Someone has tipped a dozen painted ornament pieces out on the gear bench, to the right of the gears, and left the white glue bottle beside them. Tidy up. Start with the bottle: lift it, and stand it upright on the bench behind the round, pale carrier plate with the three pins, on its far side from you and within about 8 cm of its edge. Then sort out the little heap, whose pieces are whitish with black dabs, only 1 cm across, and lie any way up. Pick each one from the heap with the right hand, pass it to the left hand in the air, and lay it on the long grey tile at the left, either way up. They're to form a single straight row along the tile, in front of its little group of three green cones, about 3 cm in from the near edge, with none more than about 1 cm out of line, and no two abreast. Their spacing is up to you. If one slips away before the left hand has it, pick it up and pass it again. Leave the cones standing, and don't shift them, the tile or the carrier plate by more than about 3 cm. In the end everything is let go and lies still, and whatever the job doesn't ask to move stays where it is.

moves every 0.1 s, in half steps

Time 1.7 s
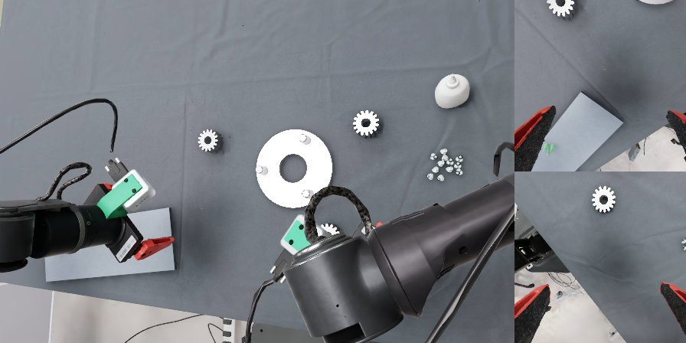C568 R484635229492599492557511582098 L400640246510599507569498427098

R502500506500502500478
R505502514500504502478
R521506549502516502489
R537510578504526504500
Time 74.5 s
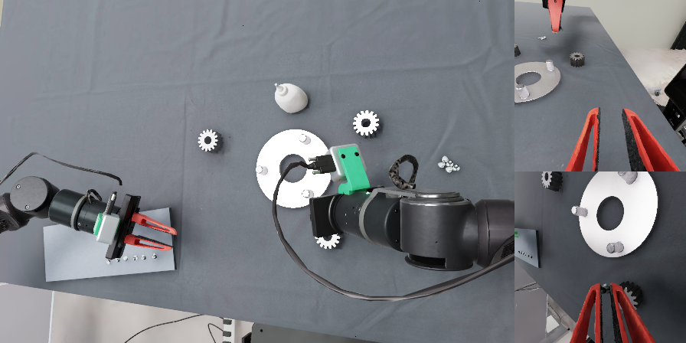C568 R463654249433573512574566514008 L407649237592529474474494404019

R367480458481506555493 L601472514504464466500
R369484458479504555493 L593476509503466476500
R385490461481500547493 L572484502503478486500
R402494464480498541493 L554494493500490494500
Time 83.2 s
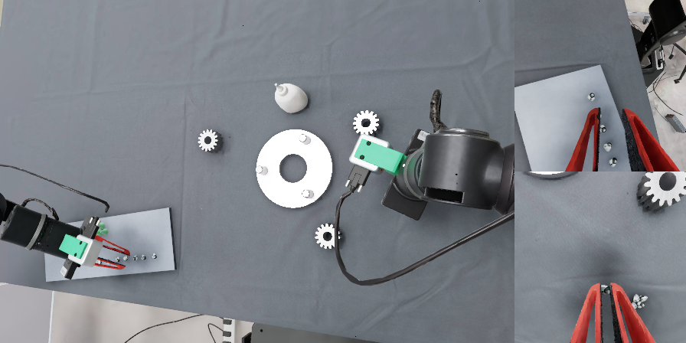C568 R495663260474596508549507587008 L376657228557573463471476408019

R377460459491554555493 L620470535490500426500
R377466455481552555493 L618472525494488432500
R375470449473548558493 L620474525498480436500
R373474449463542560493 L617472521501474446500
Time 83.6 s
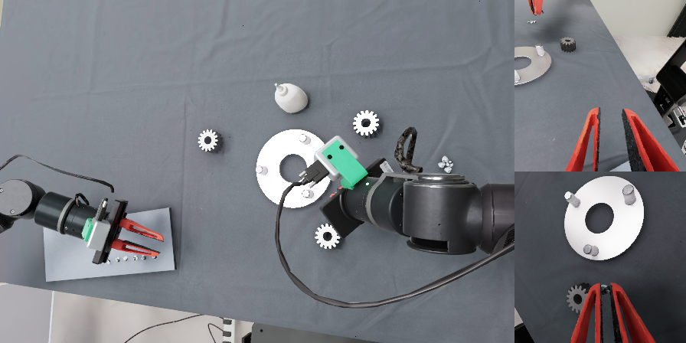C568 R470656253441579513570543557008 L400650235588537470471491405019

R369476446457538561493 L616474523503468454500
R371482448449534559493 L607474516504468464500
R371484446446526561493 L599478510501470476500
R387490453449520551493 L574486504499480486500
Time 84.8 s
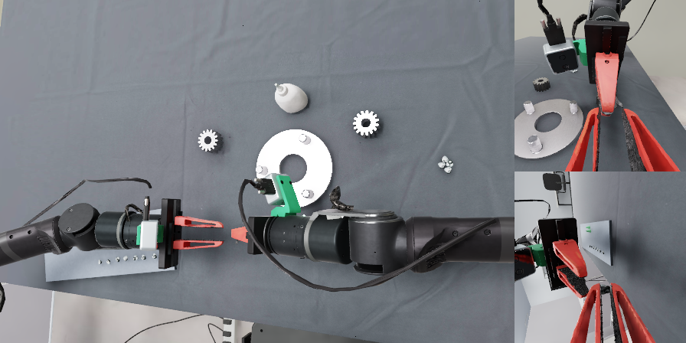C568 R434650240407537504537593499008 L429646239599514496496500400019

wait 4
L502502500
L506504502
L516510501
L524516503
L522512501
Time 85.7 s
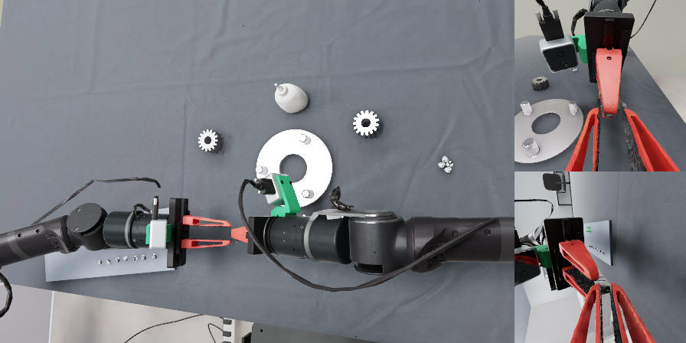C568 R434650240407537504537593499008 L432648240599514496496500400019

L516508501
L506504502500500500481
L502502502500500500481
L500502502500500500492
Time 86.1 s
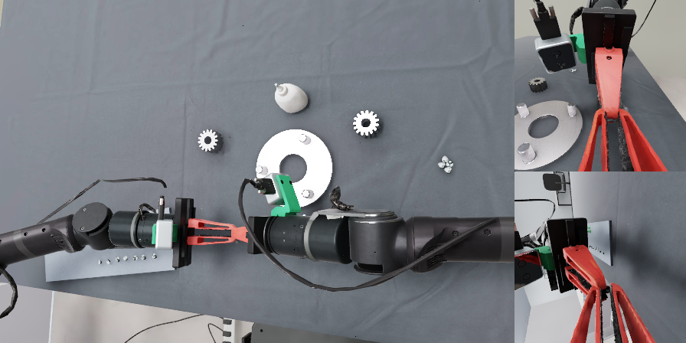C568 R434650240407537504537593499008 L433649240599514495495500400009

L500502502500500500492
L498502502500500500492
L498500502
hold
R500500500500500500514
R500500500500500500511
R500500500500500500507
hold
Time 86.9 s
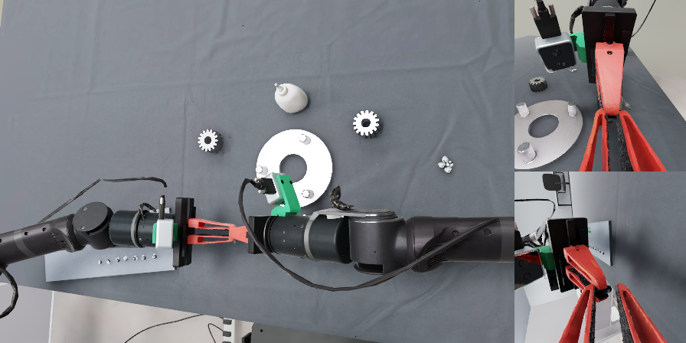C568 R434650240407537504537593499018 L433649240599514495495500400008

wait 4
R504498500 L498500498
R506498500 L496500498
R516494501500500498500 L484498499
R526492502 L472498500
R551498513507502484500 L448504495498508506493
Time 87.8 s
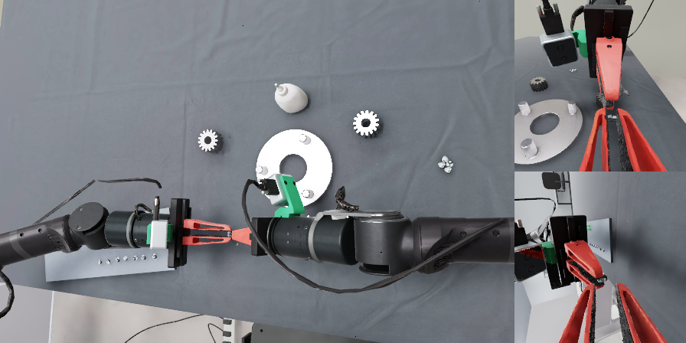C568 R437649240408539504539592499018 L430648239599514493494499400008

R571506522510502471500 L429510490499516510493
R604510538515502455500 L397516490501524522493
R629514548519502441500 L375520483498528532493
R644514558518500437500 L359522486501526544493
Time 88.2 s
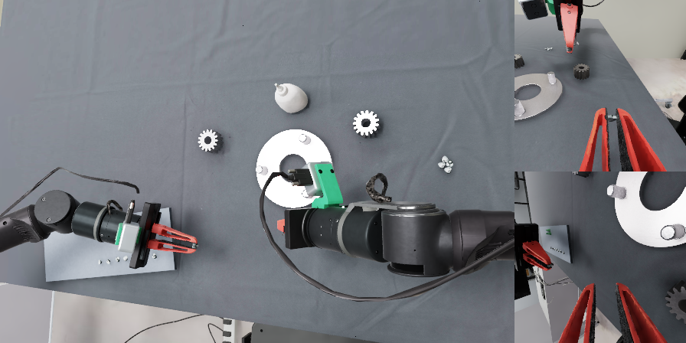C568 R457653245426567507568573507018 L411652234592529474475493403008

R646512558514496437500 L355522485501524552493
R646516558510496439500 L357520484502516560493
R642518558508494439500 L359518482504510566493
R644526556502492440500 L358514478510502572493
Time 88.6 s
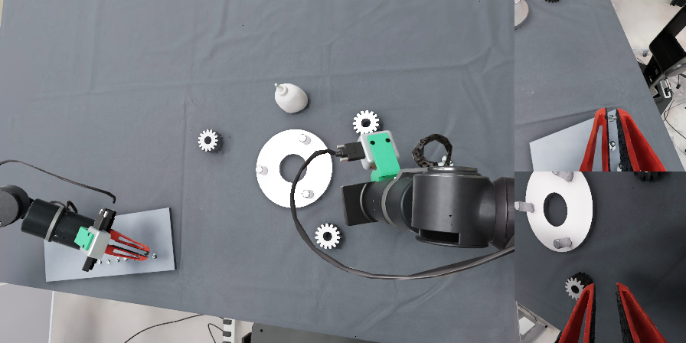C568 R486659254462592508592536516018 L382657229567566465471480407008

R639530554497492442500 L359514480514494575493
R625530549493494450500 L358512478521484577493
R611530542491492456500 L360512476527476577493
R574528528492496470500 L372510473530472568493
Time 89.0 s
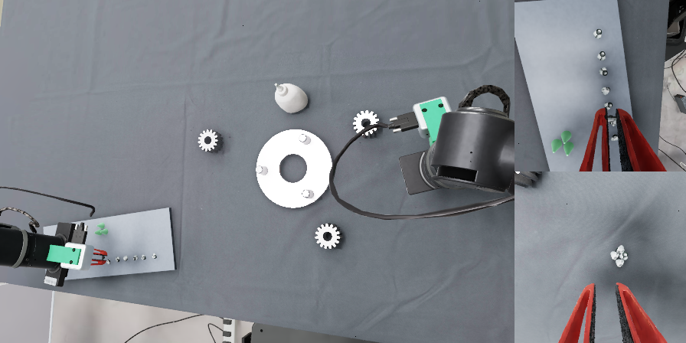C568 R511665262495600502598505521018 L355661227525596485496485401008

R539526518495498484500 L384510471530470560493
R514528507498498494500 L422514473520478539493
R504530500 L455516477511488521493
R500522496 L479520485505496510493
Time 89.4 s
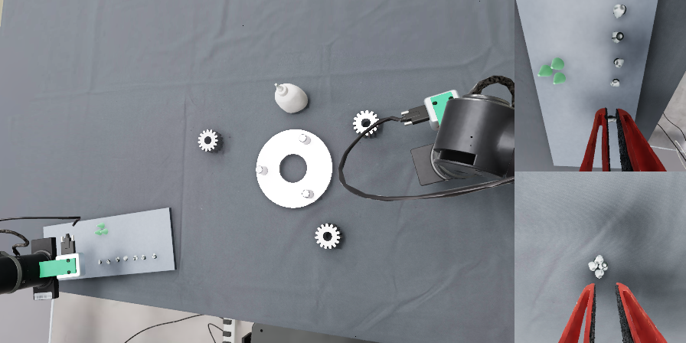C568 R514669264500600500598500521018 L340664224501600500512500401008

R498516498 L495522488
R498508500 L500518494
R498504500 L500512498
L502506500
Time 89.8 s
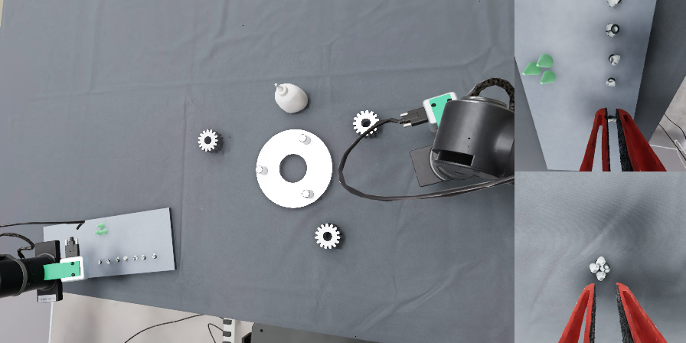C568 R514670264500600500598500522018 L340666222500600500511500401008

hold
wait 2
R500506500 L500510500
R500510500 L500518500
R498516498 L502524498
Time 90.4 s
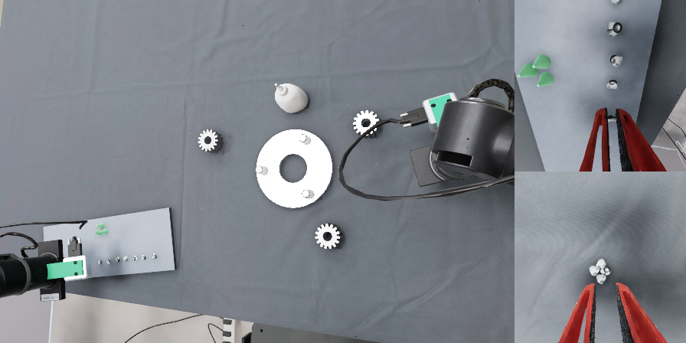C568 R514672264500600500598500521018 L340669223499600501512501401008

R496522496 L502528498
R496524496 L502522498
R498522496 L502516498
R498514498 L502508500500500500514
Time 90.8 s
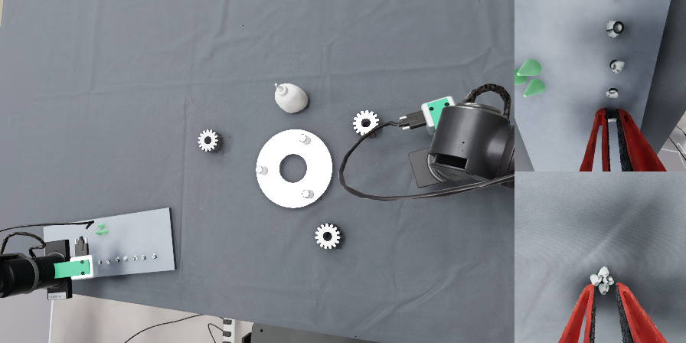C568 R513675263500600500598500521018 L340672222500600500512500401010

R500508498 L500504500500500500513
R500504500498500500482 L502504500500500500509
R500502500500500500482 L500500500
R500502500500500500493
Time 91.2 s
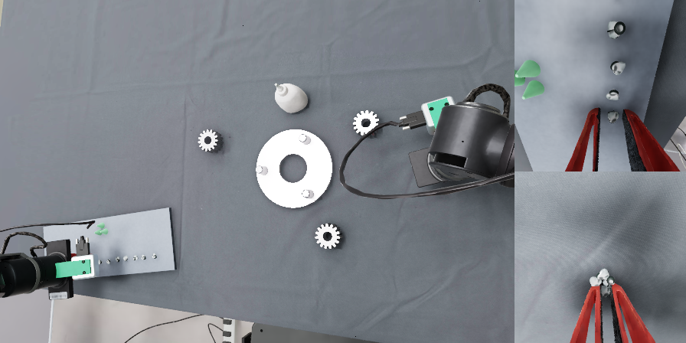C568 R513676264500600500598500522008 L340673222499600501512501401020

R500502498500500500493
R500502498500500500493
L500496500
L500490500
R498496498 L502476500498500498500
R500490498 L506462502498502496500
R498470498 L525460509489510485500
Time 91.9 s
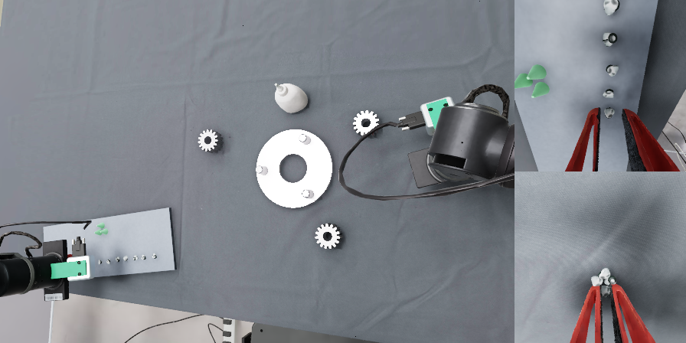C568 R513675263500600499598501522008 L342668222504600496509496400020

R494450500500500502493 L549464513480516473500
R466444498507504514493 L582466529475520453500
R446446493511508521493 L610468536472528436500
R407450477512508537493 L623468543478524427500
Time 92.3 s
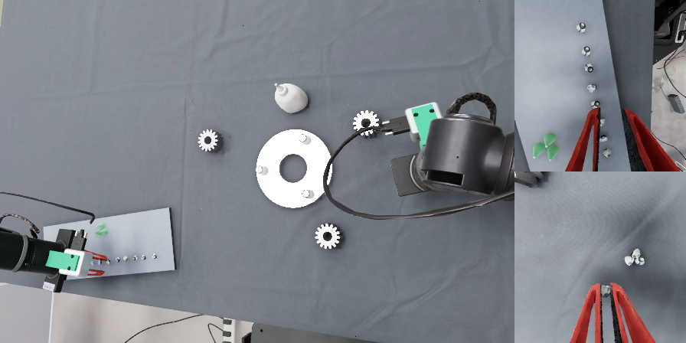C568 R505668261491600502598509519008 L356662223531592476490478403020

R376450469513510549493 L629468541482518425500
R364452462507510558493 L630468536488508427500
R359456456504508560493 L630468534492500428500
R359464452498508562493 L628470529496492434500
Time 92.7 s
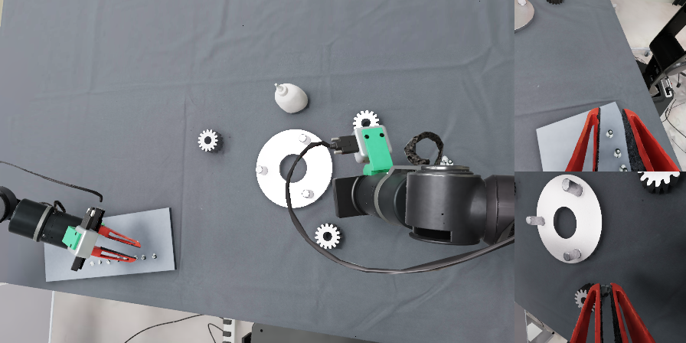C568 R475657254448585512586551511008 L385654232576556467471484406020

R355470446494504564493 L628472527500486438500
R352476445488502565493 L628472523503480444500
R350480443482498565493 L627474521501474452500
R371488452481496555493 L617474515502472464500
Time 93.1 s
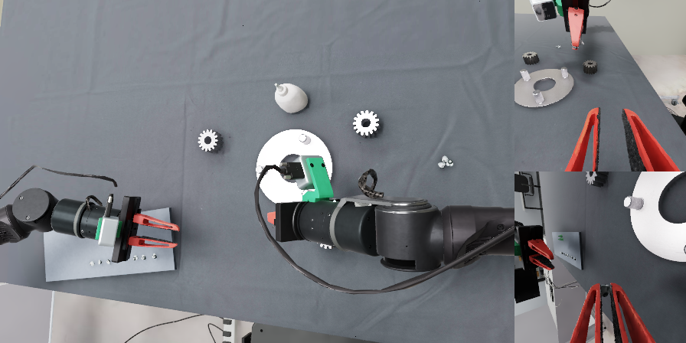C568 R446651246416553509554584504008 L410648239595525484484498401020

R389492456483496545493 L609474510500474472500
R428496470490498529493 L582482503499484482500
R459498480493498514493 L562494498499492490500
R484500493496498504493 L544502497500496494500
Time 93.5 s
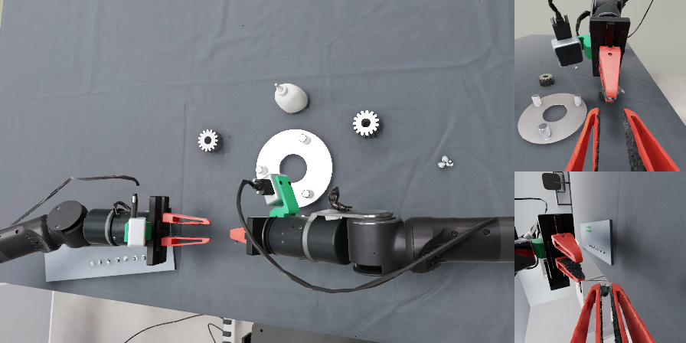C568 R433650240407538504538593499008 L424646241599515496496500400020

R496500502 L536504494
R500498504 L524504495
R500498506 L514502497
R500498506 L506500498
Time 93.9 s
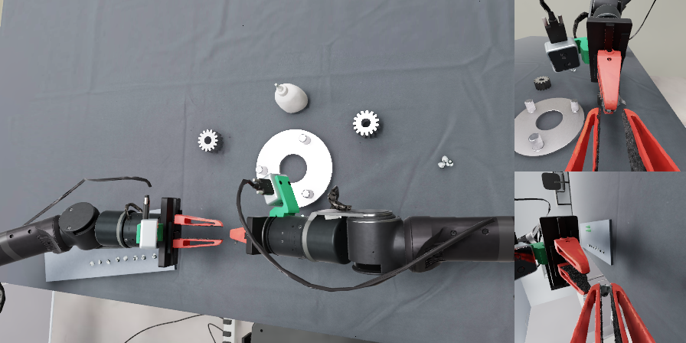C568 R433650240407538504538593498008 L428646240599514496496500400020

R500498506
hold
hold
hold
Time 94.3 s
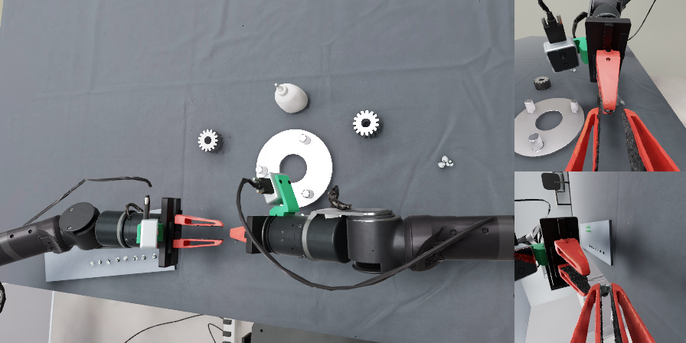C568 R433650241407538504538593498008 L429646240599514496496499400020

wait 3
L504502500
L508504500
L518508499
L526510498
L522510499
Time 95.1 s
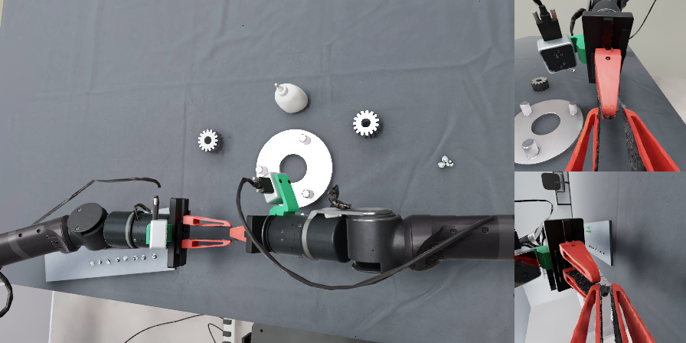C568 R433650241407538504538593499008 L432648240599514496496500400020

L516506499
L506504502500500502481
L502502500500500502481
L498500500502500500492
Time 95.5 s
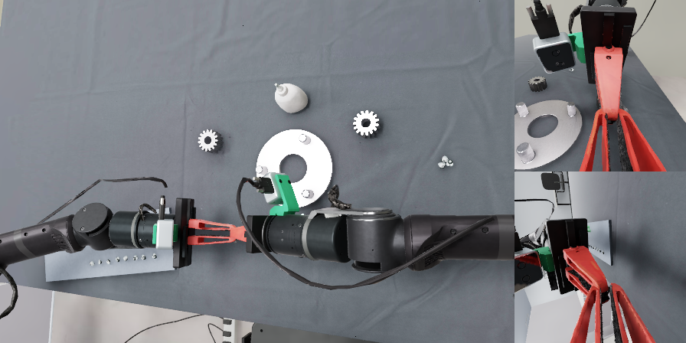C568 R433650241408538504538593498008 L434649240599514496496499400008

L498500502502500500493
L498500500500500500493
hold
hold
R500498500500500500514
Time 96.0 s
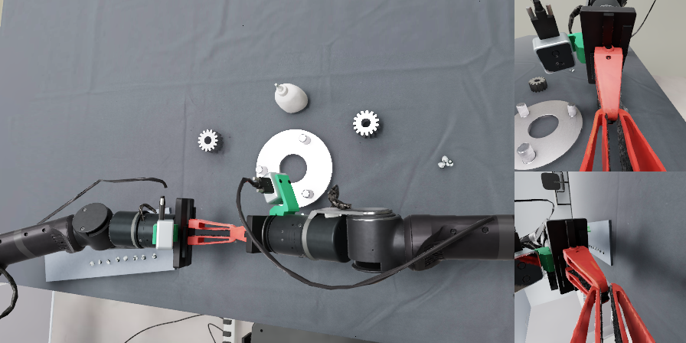C568 R433650241408538504538593498010 L434649240599514496496500400008

R500498498500500500511
R500500498500500500507
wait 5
R504498500 L498500500
R506498500 L494500500
R516494499 L484498501
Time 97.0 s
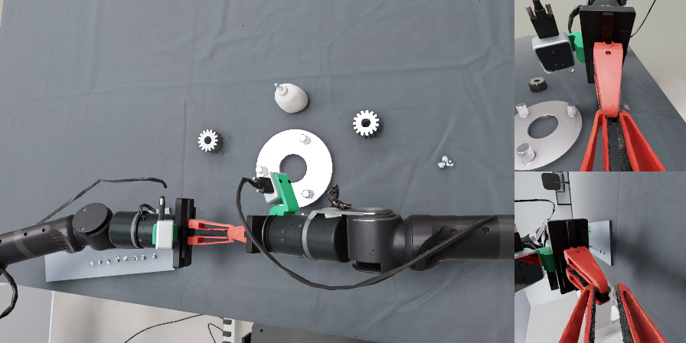C568 R434650240407538504538593498018 L433648239599514495495500400008

R526492500500502498500 L472498502
R549498513495508484500 L446504497500508506493
R570504524490510473500 L423510492501514512493
R601508540488518459500 L389518490501520524493
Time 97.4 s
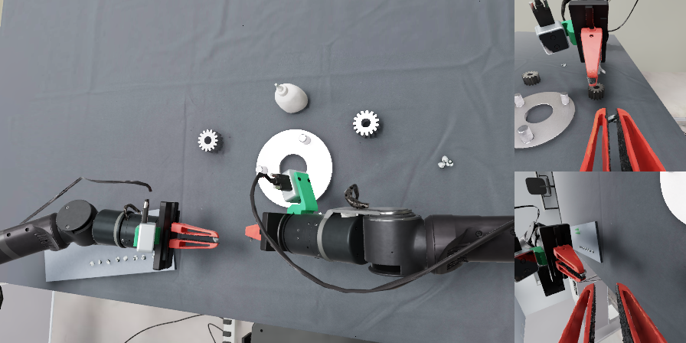C568 R444651242414550505550586490018 L423649236597518486486498401008

R623512551485524447500 L367522486500524534493
R636514556484528441500 L351524487503522546493
R638514560482530441500 L347522485503520552493
R636516558483530443500 L347518485504512560493
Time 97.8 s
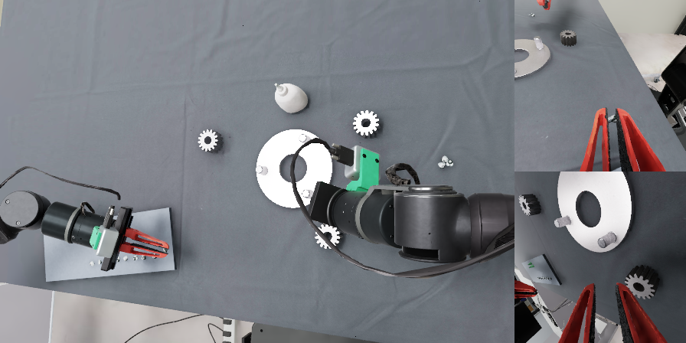C568 R470656250443582508576556467018 L395655231583548470472489405008

R636518560483532445500 L349516483504506566493
R636524558485534445500 L348514479508500572493
R634528556485534445500 L348514479512492573493
R619530549483530453500 L350512479518484575493
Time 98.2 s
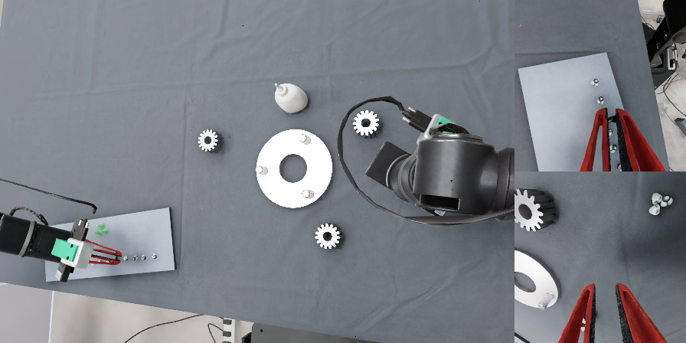C568 R497662260481598505580518443018 L365660227548584475483481403008

R605530544486528459500 L350514477523476577493
R566526528490520473500 L364510476526472569493
R533524516493512484500 L378510471526472561493
R510526505496504494500 L418512473518480541493
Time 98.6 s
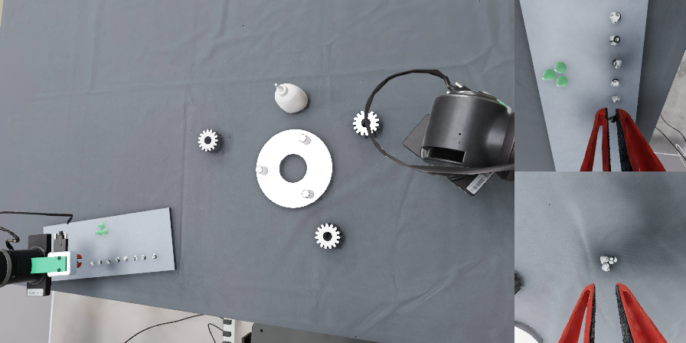C568 R510667266499600501574501433018 L339663224507600497509497400008

R500528500 L453516477509490521493
R498522496 L479520487503496510493
R498516496 L496522492
R498508498 L500516498
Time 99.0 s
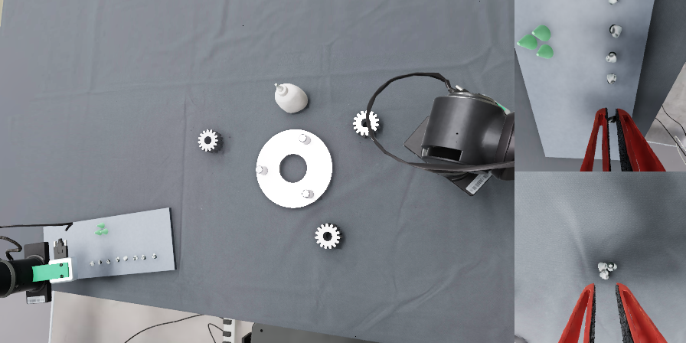C568 R510670265500600500574500432018 L334666221499600500512500401008

R498504498 L502512500
L502506502
L502504502
hold
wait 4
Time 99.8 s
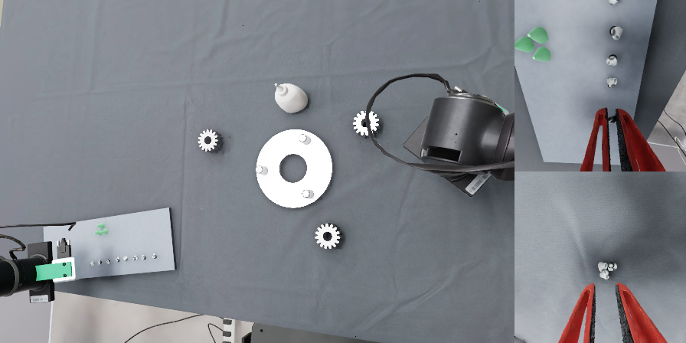C568 R510670265499600499574500432018 L335667222499600500512500401008

R500504500 L500508500
R500508500 L500514500
R498516498 L500524500
R498522498 L502528500
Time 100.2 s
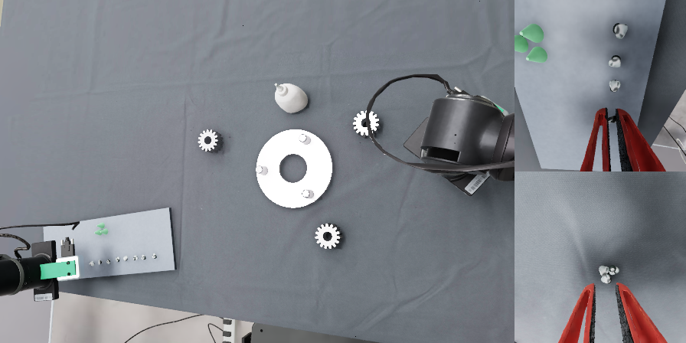C568 R510672266499600500574500432018 L334670222499600500512500401008

R498524498 L502522498
R500522498 L504514498
R500514498 L502506500500500498514
R500508498 L502502500500500498513
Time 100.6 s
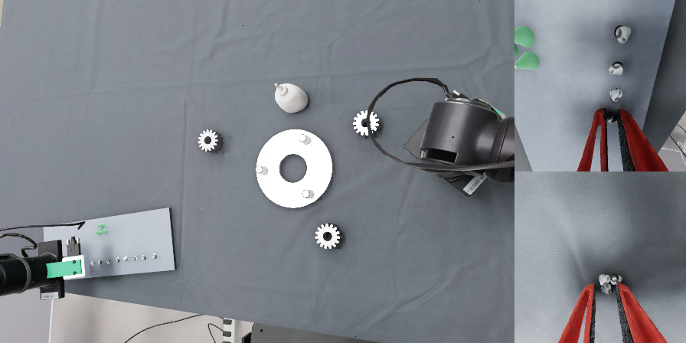C568 R510676265499600499574500432018 L335673222500600500512500401014

R498504498500500500482 L498500498500500500510
R498502498500500500482
R498502498500500500493
R500502498500500500493
R500502498500500500493
L500494500
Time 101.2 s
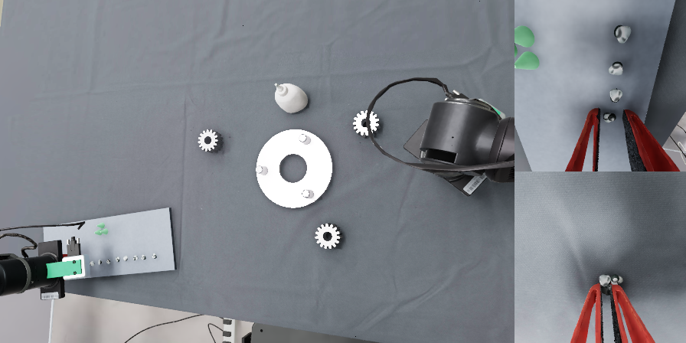C568 R510676266500600500574500433008 L335673222500600500512500401020

L500490500
R500496498 L502476502
R500490498 L504462504500502498500
R498470498 L529460508491510484500
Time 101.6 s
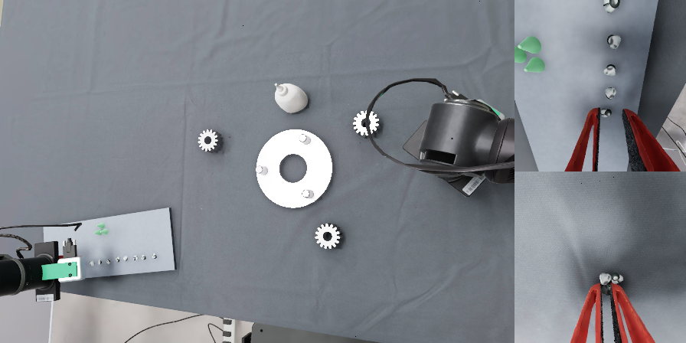C568 R509675265499600499574500433008 L337669221504600497509497400020

R494450498500498502493 L553464515482514471500
R470444496507492512493 L588466529479520451500
R448446493513486521493 L616466537476524437500
R408448475518476537493 L633466544482520429500
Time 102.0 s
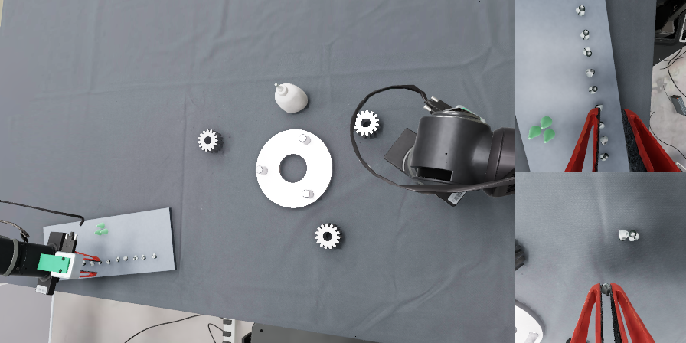C568 R502668262491600502577508437008 L352662222532592479492481402020

R384448465521470547493 L639468544486518427500
R371452455521466553493 L638468538490510426500
R367458452521466555493 L640468538494504428500
R365464448521466557493 L638470530498494434500
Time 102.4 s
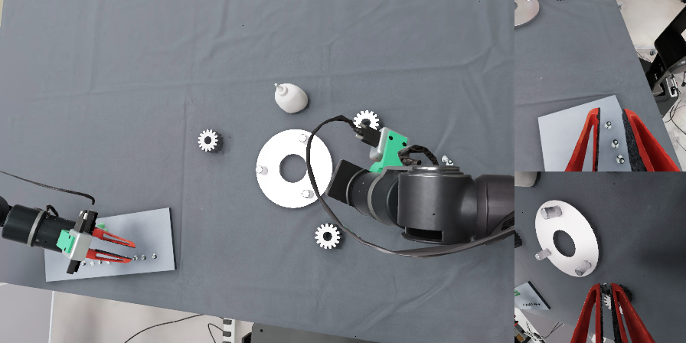C568 R476658256453588512579547460008 L379655230572562470474485405020

R362468444521466559493 L638472528500488438500
R360474440519468559493 L636470522501484446500
R360480438518468559493 L638472524501478452500
R377488447515474551493 L627472519502478460500
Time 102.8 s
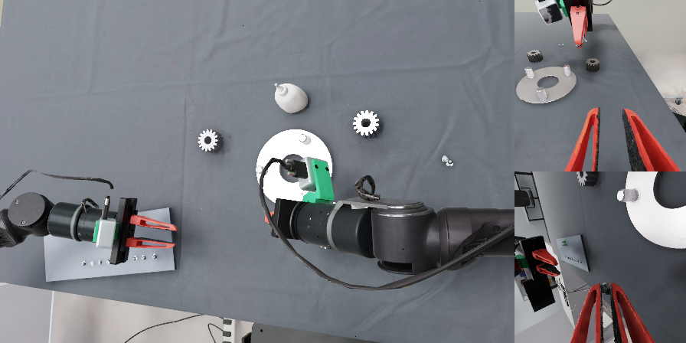C568 R448651246418557510556582489008 L406648238594529484484498401020

R395492456511480543493 L619474511498480468500
R432496470506488528493 L590482505499486480500
R463500482501494514493 L566490496497494490500
R486498495 L546500497
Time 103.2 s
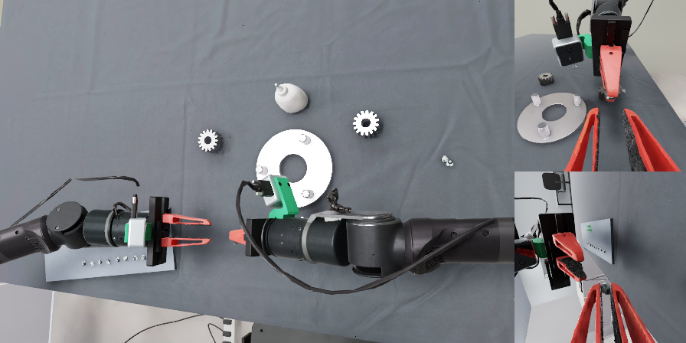C568 R433650240407537504537593499008 L424646240599516496496500400020

L536504496
R502498504 L524502495
R502498504 L516500497
R502498504 L508500498
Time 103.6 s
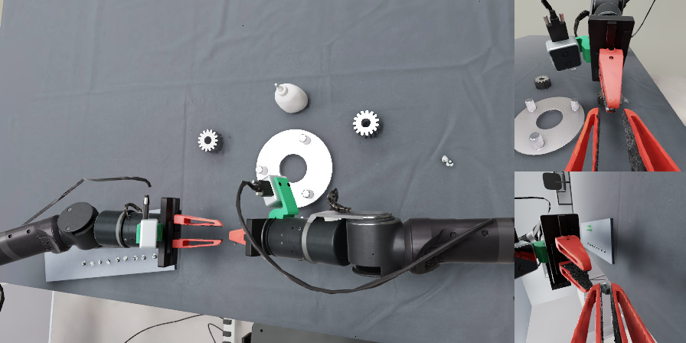C568 R433650240407537504537593498008 L428646240599515496496500400020

R502498504 L506498498
R502500504
hold
hold
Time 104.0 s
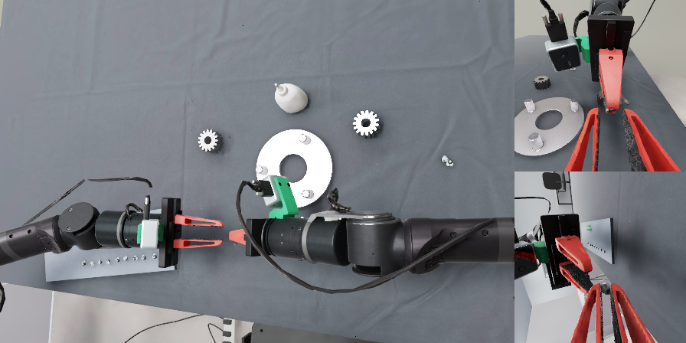C568 R433650240407537504537593498008 L429647240599515496496500400020

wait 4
L504500500
L506502500
L516506499
L524510499
L522508497
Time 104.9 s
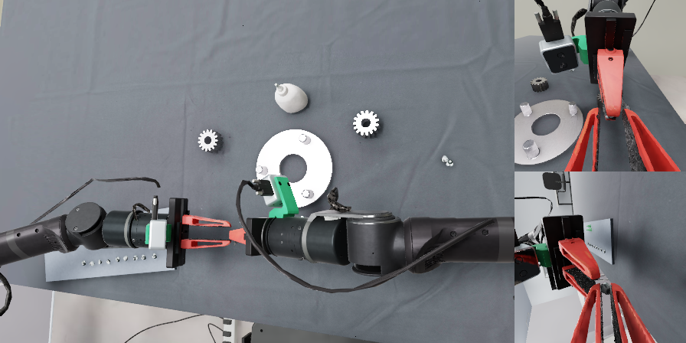C568 R433650240407537504537593498008 L432647240599514495495500400020

L516506497
L506504500500500500480
L502504500500500500480
L498504502500498500490
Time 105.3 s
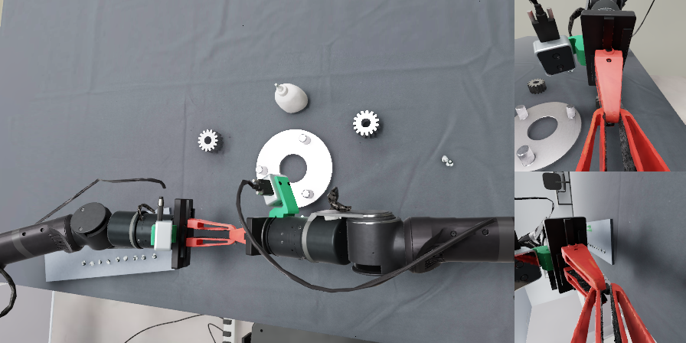C568 R433650240407537504537593498008 L434648239599514495495500400011

L498504500500498500490
L498504500498498500490
L498504500
hold
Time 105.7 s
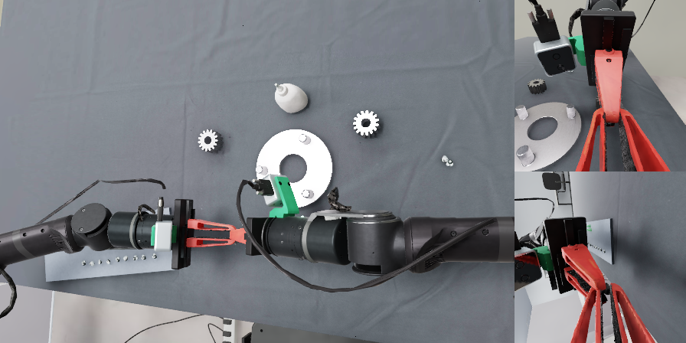C568 R433650240407537504537593498008 L434648239599514495495500400011

R498498500500500500514
R498498500500500500511
R500500500500500500507 L498502502500500500493
R498494500 L498502502502500500493
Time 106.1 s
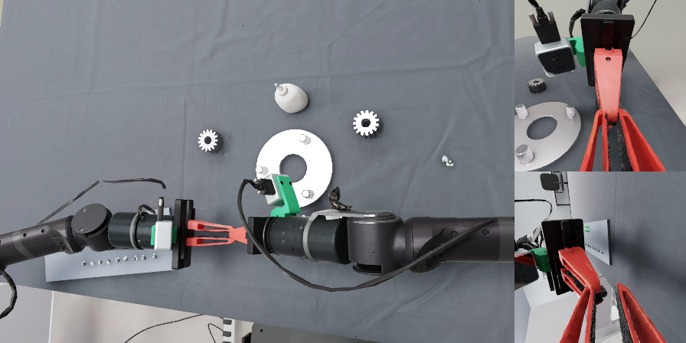C568 R434651240408538504538592498017 L434648239599513495496499400008

R498496500 L498502502500500502493
R498496498
R498494500
R498494500
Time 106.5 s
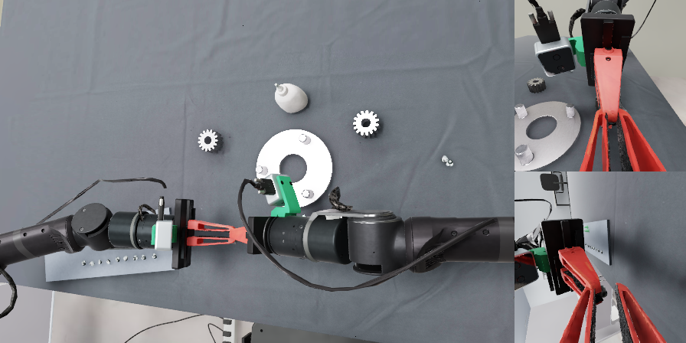C568 R434651240408538504538592498017 L434648239599514495495499400008

R502494500 L498500500
R504494498 L496500500
R514490499502500500500 L482498501
R524488501504500498500 L470500500
R551496513517496483500 L438508498500506508493
